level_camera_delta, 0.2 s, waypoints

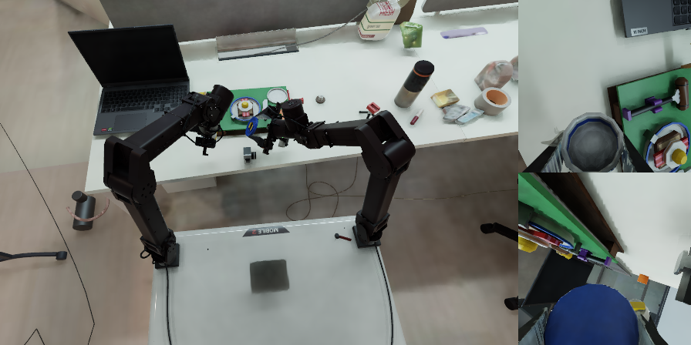R -30 782 579, -77 48 41, -28 33 -90, 70. L -185 767 547, -25 89 38, 11 -36 93, 46. Camera 886, -1 89 46, 100 2 0

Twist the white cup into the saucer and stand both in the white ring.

R500500500500500500459 L525488513508511497455
